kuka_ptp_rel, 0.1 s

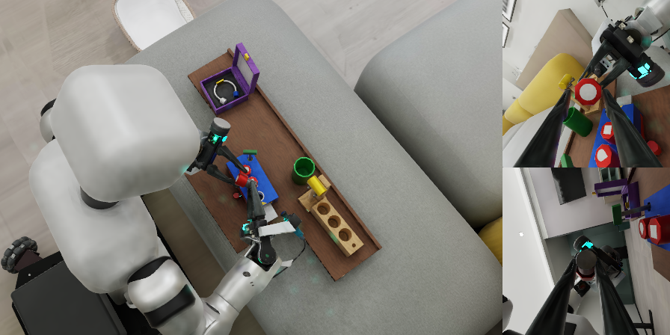R joints -8 -25 17 -6 128 -4 50, 243 -59 172, 37 92 11, -22 20 -96, 19. L joints -47 39 -81 -8 -6 14 -21, 226 -20 180, 32 -94 8, -70 -30 -65, 37. Camera 101 -280 1145, 16 26 -95, 85 -53 0

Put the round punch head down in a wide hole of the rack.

R: PTP_REL {A1 0.46, A2 -0.43, A3 -0.29, A4 -0.27, A5 0.25, A6 0.12, A7 0.27}
R: GRIP(0.0)
L: PTP_REL {A1 -0.51, A2 2.70, A3 -0.20, A4 -2.95, A5 -1.29, A6 -2.25, A7 3.23}
L: GRIP(37.4)
